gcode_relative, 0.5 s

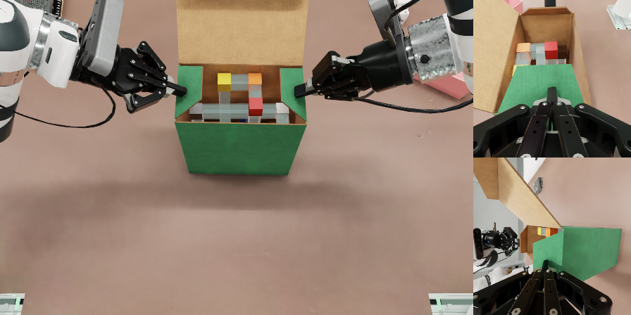R 385 -125 275, 2 84 -54, 1 -54 -84, 0. L 387 87 272, 0 -82 -57, -100 2 -3, 0. Camera 20 -6 834, 40 -1 -92, -1 -100 1

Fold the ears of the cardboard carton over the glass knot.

T1 G91 G1 X7.5 Y-31.1 Z17.0 A5.3 B-0.2 C-0.2 S0.0
T2 G91 G1 X-10.7 Y22.8 Z16.5 A4.8 B-0.1 C0.2 S0.2
